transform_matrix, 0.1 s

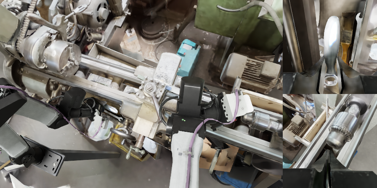R 379 -344 124, 45 -82 -35, -87 -50 5, 0. L 286 154 -97, 41 -49 -77, -87 5 -50, 21. Camera 206 -220 748, 21 26 -94, 37 -92 -17
right matrix: 0.219 -0.866 0.450 0.379 -0.282 -0.497 -0.820 -0.344 0.934 0.053 -0.353 0.124; gripper: 0.000
left matrix: -0.282 -0.867 0.412 0.286 -0.871 0.051 -0.489 0.154 0.402 -0.496 -0.769 -0.097; gripper: 0.021

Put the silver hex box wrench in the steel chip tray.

right matrix: 0.206 -0.862 0.463 0.379 -0.278 -0.506 -0.817 -0.359 0.938 0.040 -0.344 0.127
left matrix: -0.245 -0.892 0.379 0.273 -0.891 0.053 -0.451 0.162 0.382 -0.448 -0.808 -0.099; gripper: 0.032
